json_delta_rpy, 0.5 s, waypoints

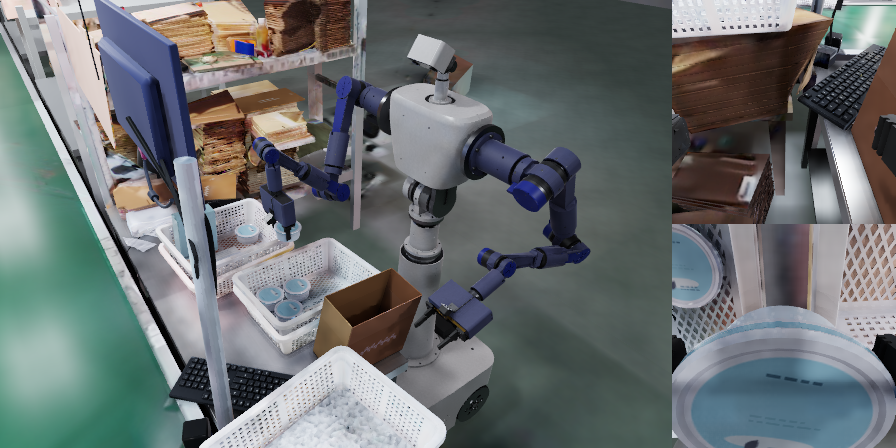R 466 -206 223, -5 1 -100, 4 -100 -1, 82. L 374 421 227, 94 -2 -35, -2 -100 0, 82. Camera 1080 1033 1188, -46 -68 -56, -83 56 0

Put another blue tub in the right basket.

{"right": {"position": {"x": 51.4, "y": -108.8, "z": -16.6}, "rotation": {"roll": -0.8, "pitch": -1.2, "yaw": -1.9}, "grip": 0.78}, "left": {"position": {"x": -0.1, "y": -1.9, "z": 1.6}, "rotation": {"roll": -0.1, "pitch": -0.1, "yaw": 0.0}}}
